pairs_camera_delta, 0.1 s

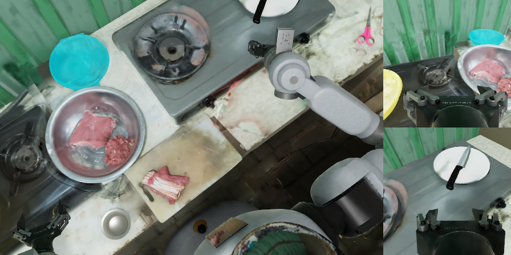R 221 -260 1156, -1 -45 89, 100 2 2, 71. L -417 219 1063, -31 -58 75, 93 -35 12, 102. Camera 1386, 0 -27 -96

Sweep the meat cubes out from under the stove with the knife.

R: position x=-3 y=-50 z=+15 rotation rx=-3.2 ry=+2.8 rz=+8.5 grip=-10
